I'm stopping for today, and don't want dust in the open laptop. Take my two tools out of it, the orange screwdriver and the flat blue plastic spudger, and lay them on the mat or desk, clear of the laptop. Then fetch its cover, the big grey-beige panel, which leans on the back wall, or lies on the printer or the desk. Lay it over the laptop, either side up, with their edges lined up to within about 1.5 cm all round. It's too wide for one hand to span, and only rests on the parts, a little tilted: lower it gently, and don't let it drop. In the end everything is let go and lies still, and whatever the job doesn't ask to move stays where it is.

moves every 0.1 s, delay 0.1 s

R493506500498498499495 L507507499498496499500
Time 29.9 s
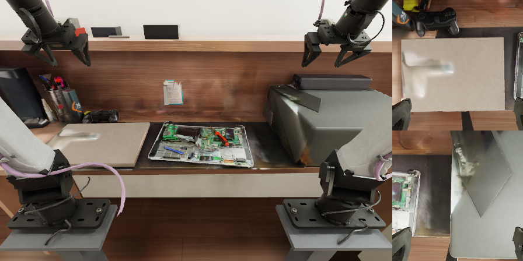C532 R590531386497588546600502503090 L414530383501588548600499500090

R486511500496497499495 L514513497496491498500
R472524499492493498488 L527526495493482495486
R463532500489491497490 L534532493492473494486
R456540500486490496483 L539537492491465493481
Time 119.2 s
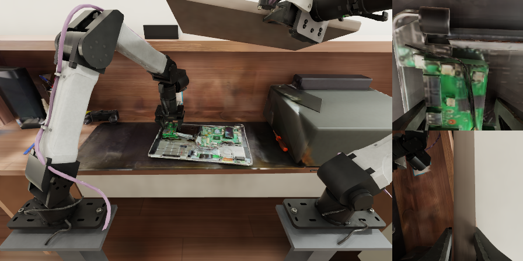C532 R534500352455520587516406530017 L478599406502599514600499495056

L509492504503501495490
L508492503502500495490
L507492502502499495490
L506493501501499496490
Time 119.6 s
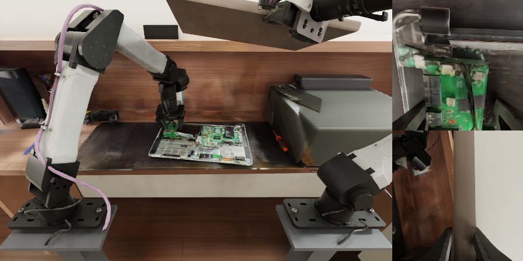C532 R534500352455520587516406530017 L478599407503599516600498493056

L506493500501499496490
L505494500500499496490
L505496500500499496490
L504497499499499496490
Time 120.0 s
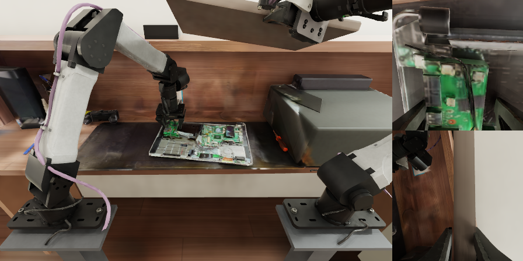C532 R534500352455520587516406530017 L479598408503598517600498493056

L504499499499499496490
L504500499499499497490
L504501499499499497490
L503501499499499497490
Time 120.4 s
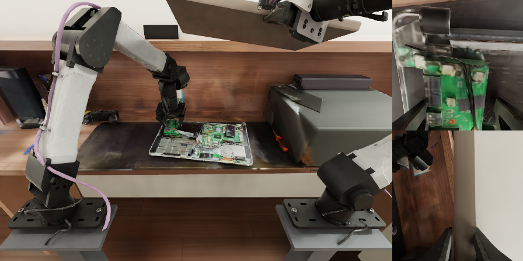C532 R534500352455520587516406530017 L479597408504598518600498493056

L502502499499499498490
L501502499
L500502499
L500502499
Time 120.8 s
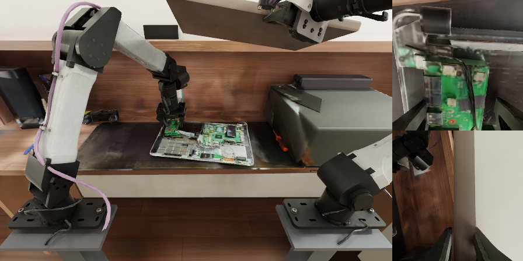C532 R534500352455520587516406530017 L480597408506598518600496493056

hold
hold
hold
L498501500
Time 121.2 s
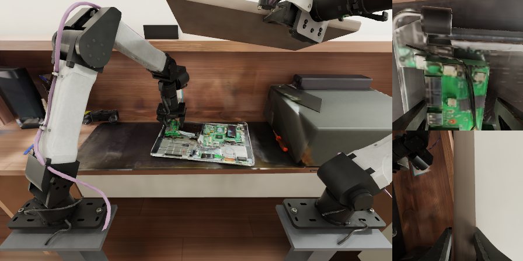C532 R534500352455520587516406530017 L480597407507598517600494494056

L498501500
L496503499499500502490
L495505497498500502490
L493507496497500503490
L492509495496500504490
L492508495497500503490
L491510494496500504490
L489512493495500505490
L489512493495500505490
L488513492495500506490
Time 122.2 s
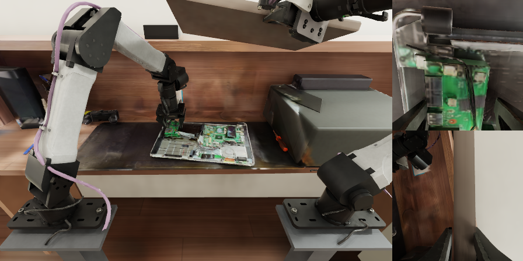C532 R534500352455520587516406530017 L480598407507598516600494495056

L488514491494500506490
L487515491494500506490
L487514491494501506490
L488514492495501506490
L489513492495501506490
L489513492495501506490
L488513493495501506490
L489513493495502506490
L491512493496502506490
L491512493496502505490
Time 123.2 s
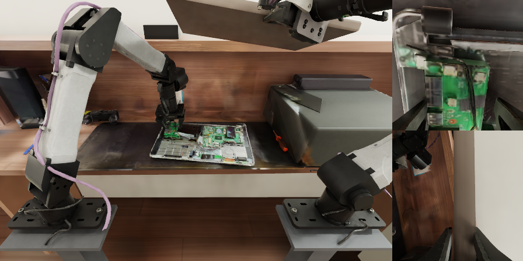C532 R534500352455520587516406530017 L479598406506599514600494496056

L492511494496502505490
L492511495497502505490
L493509495498503505490
L492505497499503506490
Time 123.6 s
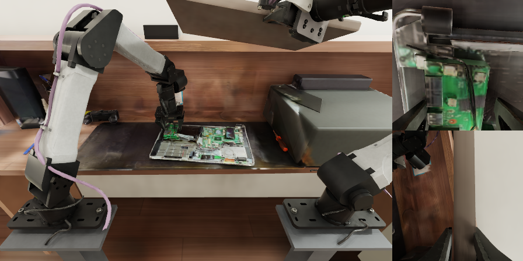C532 R534500352455520587516406530017 L479600405507599512600494498056

L493503498500503506490
L493503498500503506490
L494510498500503506490
L496516498500503505490
L496516498500503505520
L496515498500503505520
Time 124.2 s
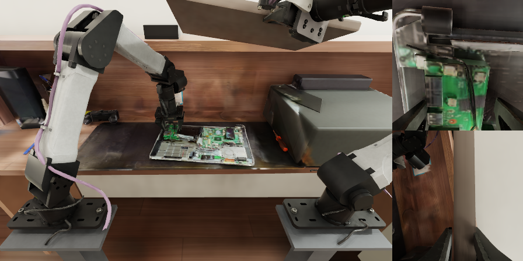C532 R534500352455520587516406530017 L479600405507599511600494497058

L495515497499500505514
L491516498498496504500
L489516498498493504500
L489516498498493504500
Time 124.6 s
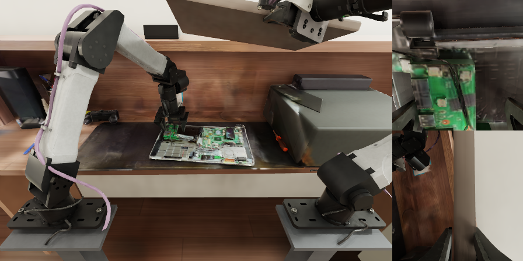C532 R534500352455520587516406530017 L480600405507599512599494488074

L491503495498493504500
L492490492497494503500
L488473484496495499500
L486456479496496493500
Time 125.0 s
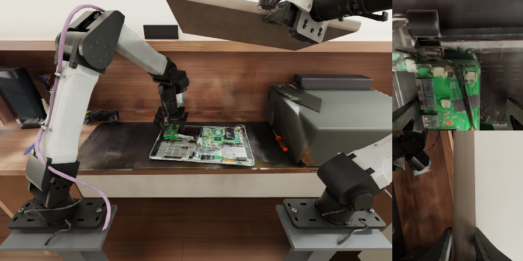C532 R534500352455520587516406530017 L479600404505599511599496490074

L482445468495497481493
L474445457493498472493
R498511501 L475453454490499466491
R496522502500500501490 L484459456488500463495
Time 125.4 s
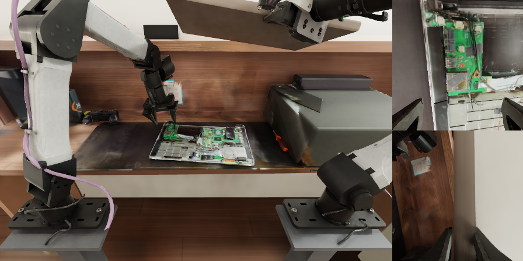C532 R533500352455520587517406530017 L472585396521597509598480492067

R492538503 L498460465488500461495
R490546504501500502490 L505459469487500459500
R488546504501500504490 L511456476487499458500
R486544504501499506490 L513453479487498458500
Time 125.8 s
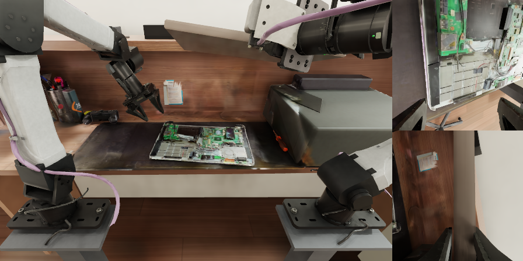C532 R532514353457521588514405529017 L467573389552585502585448498062

R484540504501499508490 L516450482486497457500
R484538504502499509490 L517447485486495457500
R482536504502499509490 L516444488487494457500
R482534504503499510490 L515443490487494456500
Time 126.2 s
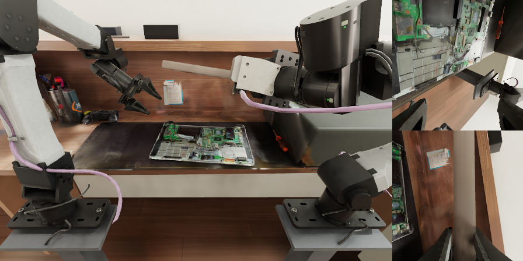C532 R530530354458520589513405528017 L468564386577564497564424506062

R482532504503499510490 L513448491487494461500
R481533504503499510490 L510454491488495466500
R482527504503499510490 L507464493491496476500
R483522503503499511490 L503473495493497483500
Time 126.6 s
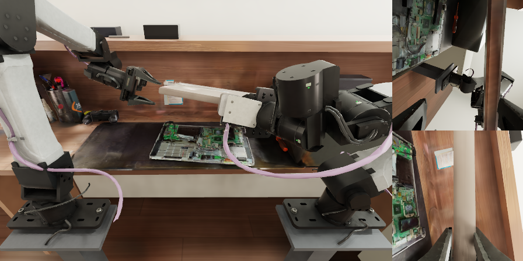C532 R525549356459517590514404525017 L472551385594533497533407517062

R488505502502499512490 L501481497495498489500
R492493501502499512490 L500486497495498491500
R495484501501499512490 L499489497496498493500
R496488500501499509490 L499490497496499494500
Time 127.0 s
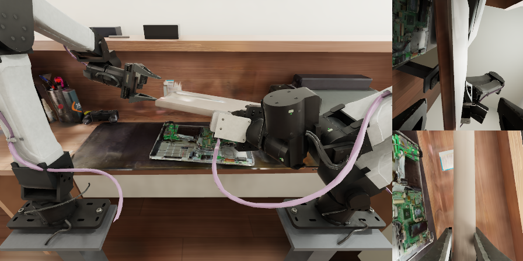C532 R522555356459515590517404523017 L473548385597526498526405520062

R498493500500499505490 L499491497497499495500
R498496500500499503490 L500493497498500496500
R499498500 L500496498
L500498498
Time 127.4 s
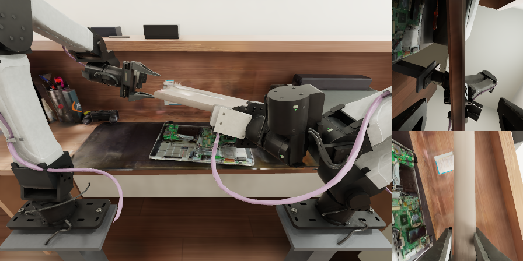C532 R522553356458512590521405523017 L473546385598522498522405521062

hold
hold
hold
hold
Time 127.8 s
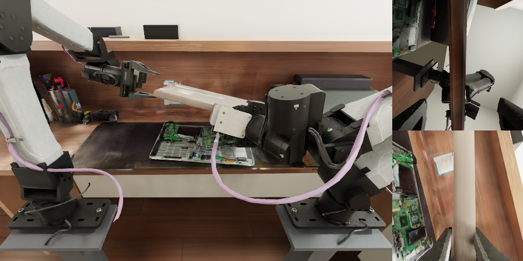C532 R521553356458512590522405523017 L473545384598520498520405523062

hold
hold
hold
hold
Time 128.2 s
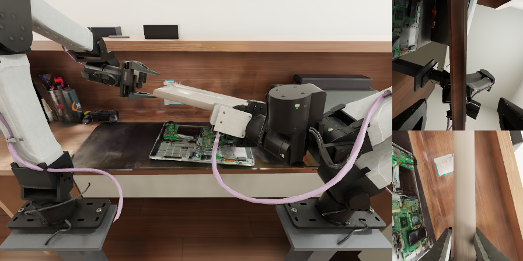C532 R521552356457512590522405523017 L473545384598520498520405522062

L506503501
L513505501
L520507501
L525506502500500502500
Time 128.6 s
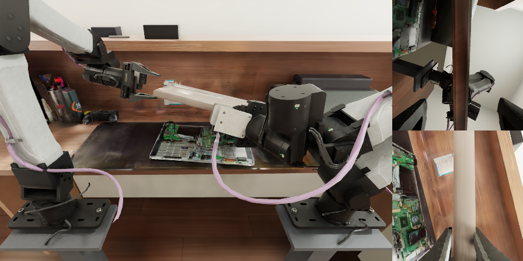C532 R521553356457512590522405523017 L474547384598520498520405524062

L526505506
L524506509
L516504510502498502500
L509502511502498502500
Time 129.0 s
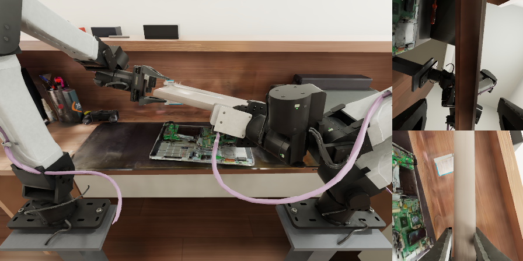C532 R521553356457512590522405523017 L481548382598520496521405525062

L504500510503498502460
L503501507502498502460
L502501507502498502460
L502502506502499502478
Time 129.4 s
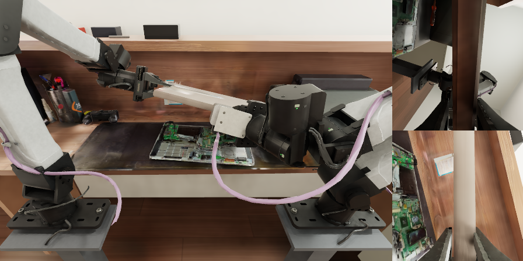C532 R521553356457512590522405523017 L482548383598520496521405524023

L501501505502499501484
L501501504501499501484
L501501503500499501484
L501500503
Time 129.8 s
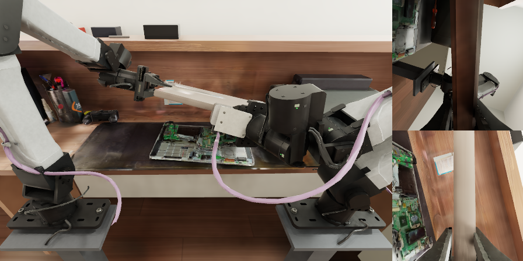C532 R522553357458512590522405523017 L483549384598522497522405522017

hold
hold
hold
R499500500500499500540
R499500500500499500540
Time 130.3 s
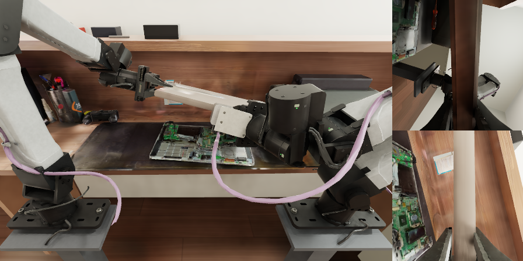C532 R522553357458512590522405523017 L483549384597522497522405521017

R499501500500499500540
R499503499500499498512 L501493496502503496490
R499504500500500498506 L502489495504504494490
R500504500 L502489495504504494490
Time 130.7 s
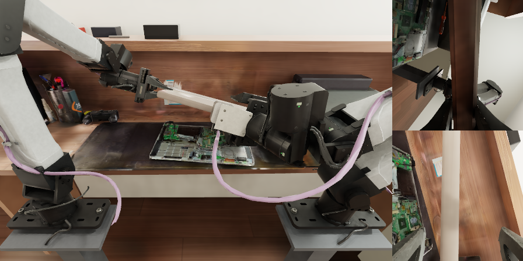C532 R521552356457511590524406523065 L483552386596527500526407527017

R500504500 L502489495504504494490
R500503500 L501490495503504494490
R505501491 L501491495503504495490
R510499482 L500494496502503497490
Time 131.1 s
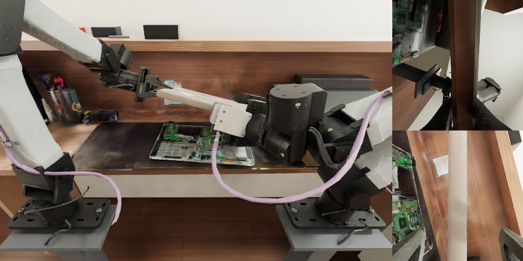C532 R521552356457511590523405523065 L483550385597524499524406525017

R515496473 L500496498
R521494471499503500500 L500498500
R524476482496508506500
R525457493492512514500
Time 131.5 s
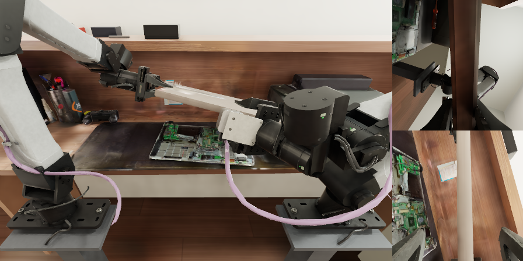C532 R522551348452511587522406524065 L483549384598522497522405522017

R529446515489517518500
R533448529488518517500
R536461546488518510500
R533468555487515505500
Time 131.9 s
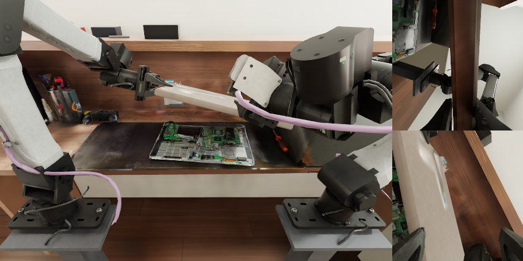C532 R527533348460512591543415531065 L483549384598522497522405522017

R528471558485512504500
R522472555483508503500
R522489548477507503500 L495508503503499500490
R526506543471507503500 L490515506505499500490
